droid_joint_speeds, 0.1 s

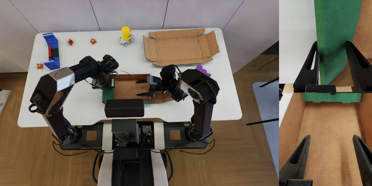R joints 31 118 -22 -64 57 -27, 227 -34 56, -1 95 -30, 100 1 0, 64. L joints -40 111 -77 53 0 -41, 232 133 51, 2 -3 -100, 1 -100 3, 39. Camera -48 -36 820, 31 0 -95, -1 -100 0

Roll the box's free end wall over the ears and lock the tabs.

[0.00, 0.01, 0.00, -0.01, 0.00, 0.00, 0.34, -0.02, 0.02, 0.17, -0.18, 0.06, -0.02, 0.65]
